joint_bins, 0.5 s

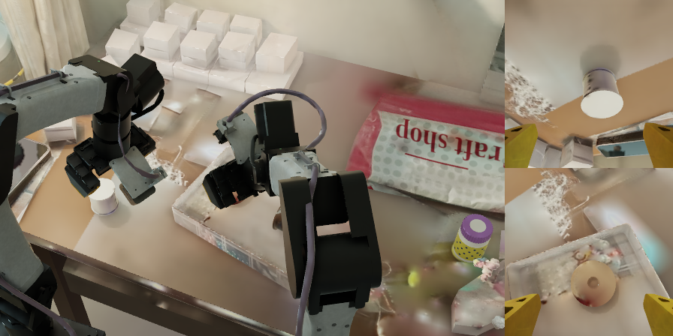R joints 29 95 55 -11 -18 -20, 341 17 98, 37 56 -74, 83 -56 -1, 83. L joints -11 87 62 -61 -12 105, 270 216 100, 8 20 -98, -90 43 1, 83. Camera -385 -273 1052, 60 22 -77, 34 -94 0

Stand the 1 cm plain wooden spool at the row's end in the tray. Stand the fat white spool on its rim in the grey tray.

128 129 128 128 128 128 226 126 126 110 147 112 128 225
